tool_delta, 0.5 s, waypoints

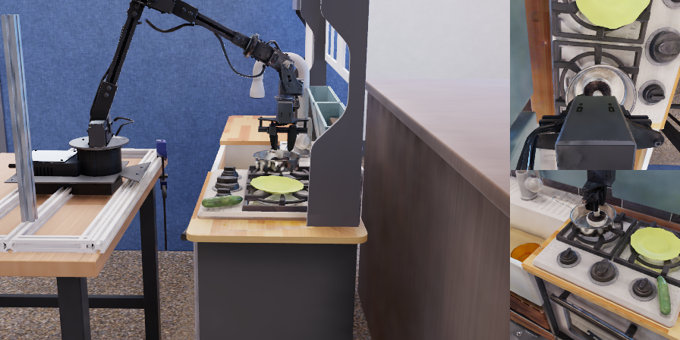R 56 271 1213, -3 100 0, -100 -3 -5, 25. Camera 342, 0 26 97, 100 0 0

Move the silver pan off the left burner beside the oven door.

R475553496521504553506
